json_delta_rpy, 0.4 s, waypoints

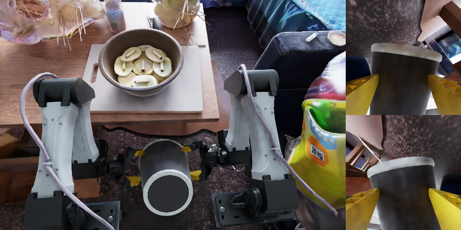R 175 -96 235, 11 81 -58, -86 -22 -47, 94. L 170 96 239, 11 -82 -56, 86 -20 47, 92. Camera 15 3 983, 45 -7 -89, -8 -100 4

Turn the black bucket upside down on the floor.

{"right": {"position": {"x": -6.9, "y": 34.4, "z": -37.9}, "rotation": {"roll": -5.7, "pitch": 18.2, "yaw": -4.2}}, "left": {"position": {"x": -4.3, "y": -32.2, "z": -41.0}, "rotation": {"roll": 6.8, "pitch": 18.0, "yaw": 3.8}, "grip": 0.96}}
